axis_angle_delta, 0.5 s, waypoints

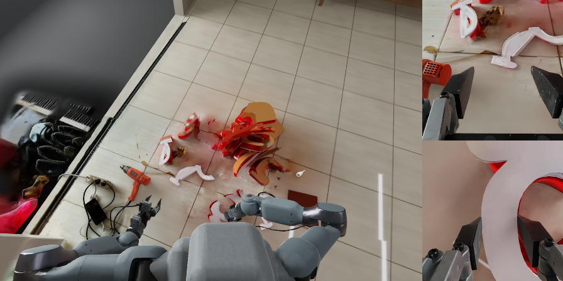R 219 -88 103, -7 27 -96, 94 35 3, 38. L 306 336 242, 79 -22 -58, -28 -96 -2, 60. Camera 71 37 1482, 43 -1 -90, -1 -100 1

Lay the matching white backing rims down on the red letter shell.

right position: 0.5 0.2 -0.7; rotation: -0.71 0.51 -0.48 2.1; gripper: 1.8
left position: -0.2 -0.1 -0.1; rotation: 0.01 0.50 0.87 0.1; gripper: 6.0
